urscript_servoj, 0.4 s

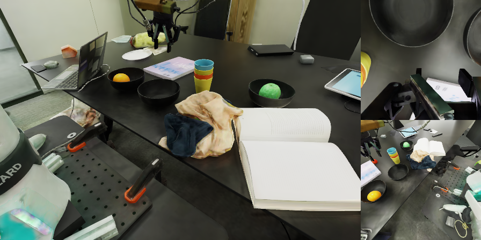R joints 0 34 25 -102 -11 134 12, 601 269 192, -3 11 -99, -28 95 11, 55. Camera 47 -307 419, 60 53 -60, 65 -76 -2
servoj([0.0003, 0.5980, 0.4297, -1.7875, -0.1885, 2.3446, 0.2050])
rq_move(96)

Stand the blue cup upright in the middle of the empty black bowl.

servoj([-0.0368, 0.5950, 0.3857, -1.7403, -0.1842, 2.2856, 0.1516])
rq_move(1)
